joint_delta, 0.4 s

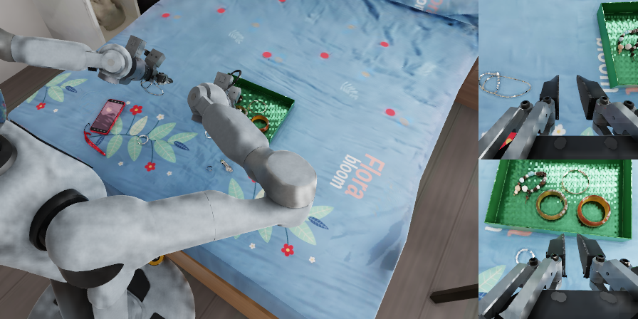R joints 17 54 -66 97 121 -22 55, 603 -67 128, 57 11 -82, 19 -98 0, 17. L joints -16 -38 66 -105 -116 17 -56, 599 222 140, 65 2 -76, 2 -100 0, 24. Camera -16 -500 1011, 45 30 -84, 56 -83 0

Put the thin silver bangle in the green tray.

done
